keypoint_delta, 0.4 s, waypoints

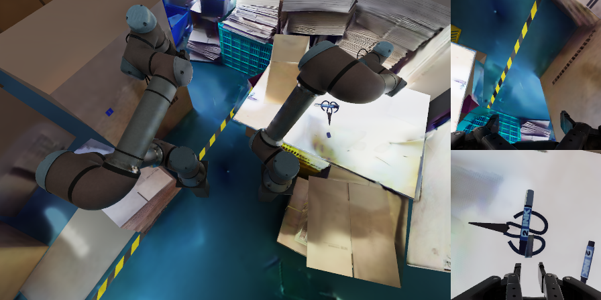R 682 909 768, 0 100 0, 6 0 100, 27. L -243 602 713, 5 89 46, -100 2 8, 87. Camera 1019, -3 90 42, 100 4 0

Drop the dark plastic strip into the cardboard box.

R507529497497500505499500496 L500500500496500500504500500
